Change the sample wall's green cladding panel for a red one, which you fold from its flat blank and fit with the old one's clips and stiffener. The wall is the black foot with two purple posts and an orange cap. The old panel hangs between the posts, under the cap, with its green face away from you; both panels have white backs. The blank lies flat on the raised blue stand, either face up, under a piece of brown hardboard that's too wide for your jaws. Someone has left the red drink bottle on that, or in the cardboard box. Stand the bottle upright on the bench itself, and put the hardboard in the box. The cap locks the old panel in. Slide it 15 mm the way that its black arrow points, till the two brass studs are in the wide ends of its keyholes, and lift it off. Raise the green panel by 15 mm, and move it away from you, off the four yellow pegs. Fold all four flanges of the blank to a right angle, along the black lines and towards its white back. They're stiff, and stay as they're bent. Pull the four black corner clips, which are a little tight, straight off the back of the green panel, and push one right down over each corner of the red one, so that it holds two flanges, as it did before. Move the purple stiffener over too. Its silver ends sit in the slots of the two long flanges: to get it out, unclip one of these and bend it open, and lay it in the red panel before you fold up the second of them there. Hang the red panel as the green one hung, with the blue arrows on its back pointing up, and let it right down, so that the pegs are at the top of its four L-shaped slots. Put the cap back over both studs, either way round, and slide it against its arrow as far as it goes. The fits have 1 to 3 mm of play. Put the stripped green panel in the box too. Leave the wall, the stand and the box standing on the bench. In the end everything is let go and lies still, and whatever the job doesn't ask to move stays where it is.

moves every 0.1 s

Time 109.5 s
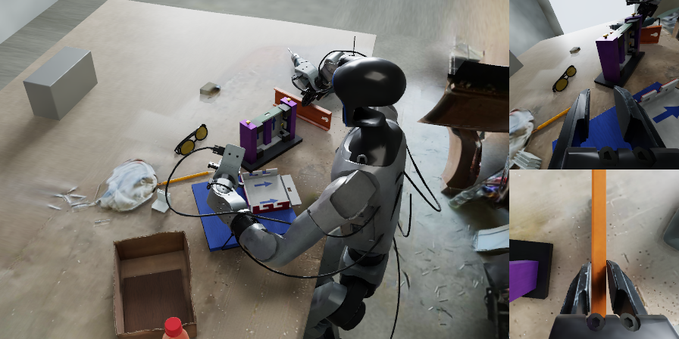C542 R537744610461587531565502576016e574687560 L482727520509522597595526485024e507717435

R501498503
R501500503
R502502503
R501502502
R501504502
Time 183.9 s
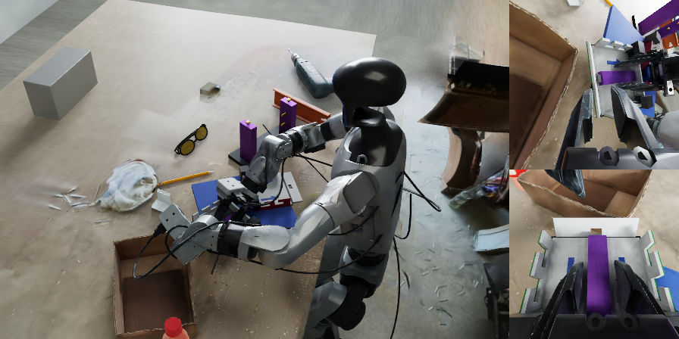C542 R477741473440562450436499577029e534713528 L468735459505565576572445543018e508694418

R500502501500500499465
R500502501501500499477
R500501501501500500477
R500501501501500500477
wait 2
R499498500498500503490
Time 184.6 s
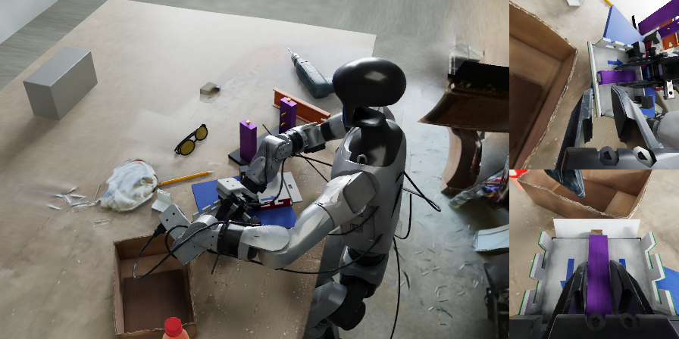C542 R477741473440562450436499576024e534714528 L468735459505565576572445543018e508694418

R498495499494500507490
R496493497493500508490
R494492495494500508490
R495488496498500503490
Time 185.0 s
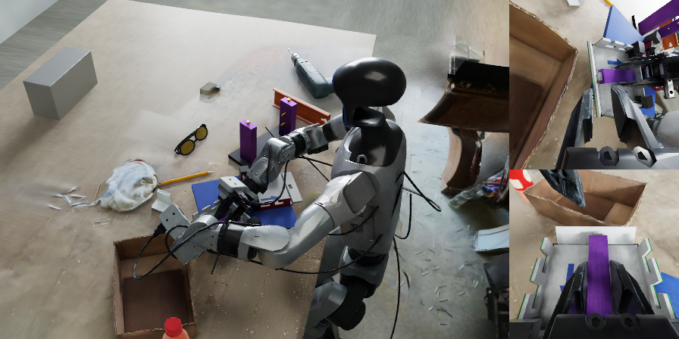C542 R476739473436555446436499577024e536715529 L468735459505565576572445543018e508694418

R496482497501500498490
R498479497503500496490
R499481497502500495490
R500490499501501496490
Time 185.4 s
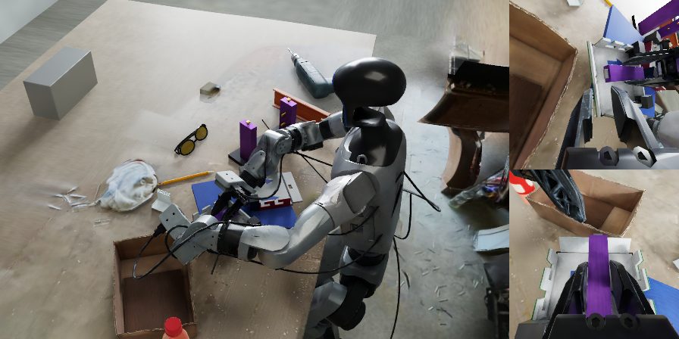C542 R475734472437558449435498576024e533711527 L468735459505565576572445543018e508694418

R500494499
R499496499
R499495499
R499496499
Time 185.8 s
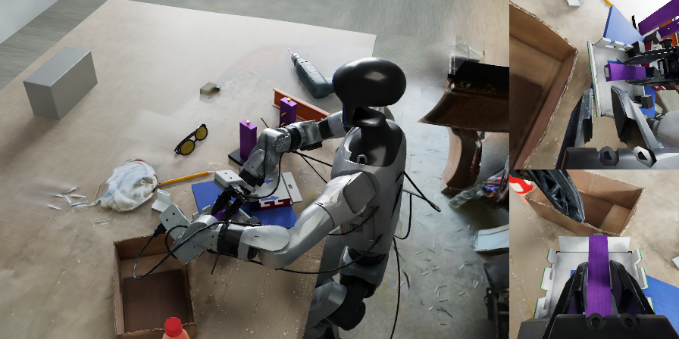C542 R475734473438560450436498577024e532711527 L468735459505565576572445543018e508694418

R499495498
R499495498
R499495498
R499495498
R499495498
R499495498
R499495498
R499496498
R500498499
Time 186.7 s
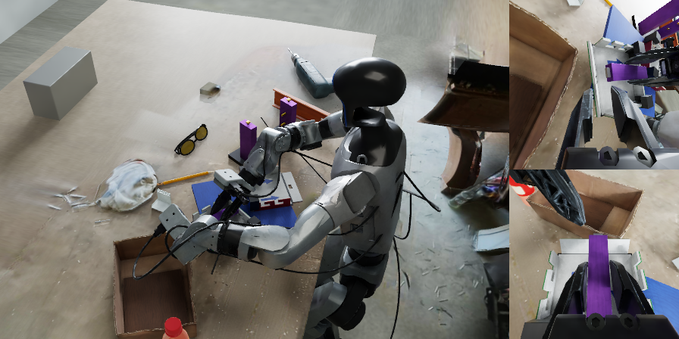C542 R475732472438559449436499577024e532711527 L468735459505565576572445543018e508694418

hold
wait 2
R503487510497498504490
R506474521494496508490
R516464531493494511490
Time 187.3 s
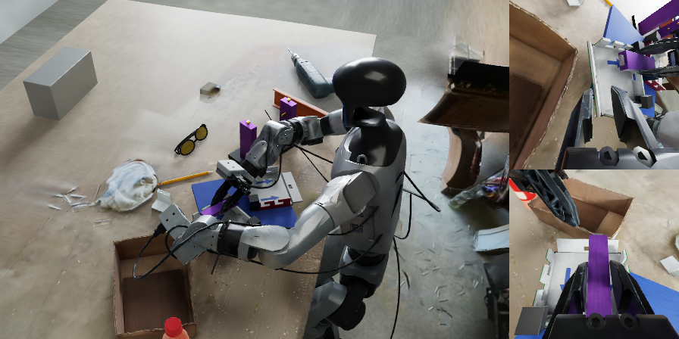C542 R475729476436556448436497576024e534710531 L468735459505565576572445543018e508694418

R525461534493494512490
R539467533495497511490
R547476534498501509490
R550492531501508503490
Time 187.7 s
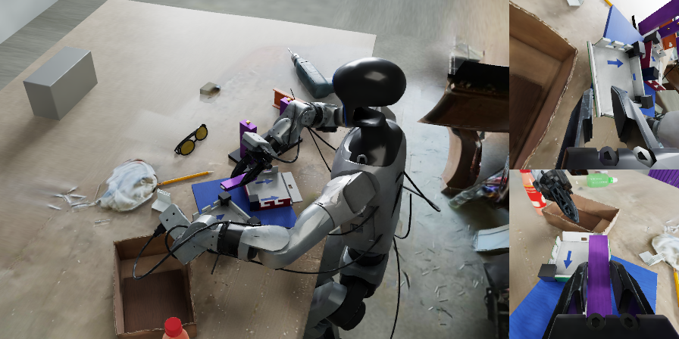C542 R488719492430545445436493576024e548711546 L468735459505565576572445543018e508694418

R548503529503513499490e540517510
R541515525503519494490e532520501
R534521525503522491490
R525526523502523488490
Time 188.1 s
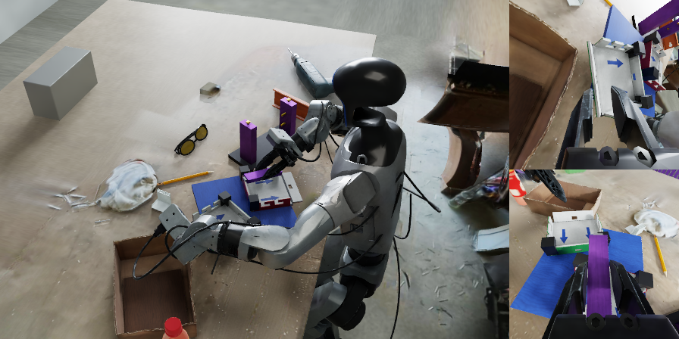C542 R502723501422551464455493589024e559717548 L468735459505565576572445543018e508694418

R521529523500524485490
R514531517498520487490
R511534512498516488490
R506530507499510492490
